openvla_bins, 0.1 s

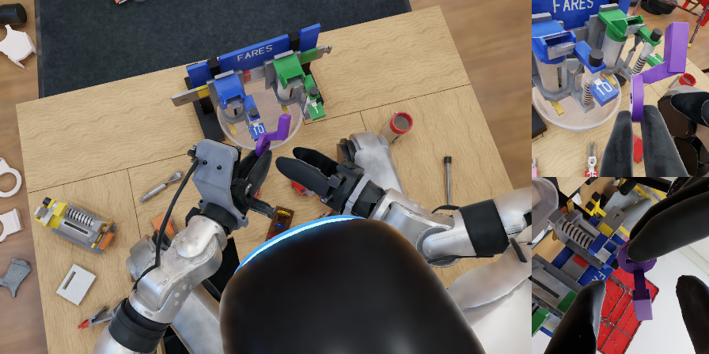R 39 -28 573, -83 -50 27, -43 24 -87, 49. L -9 -27 592, 45 -71 54, 89 32 -33, 7. Camera 942, 0 -22 -97

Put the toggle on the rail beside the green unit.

128 128 128 128 128 128 148 120 128 125 123 131 140 0
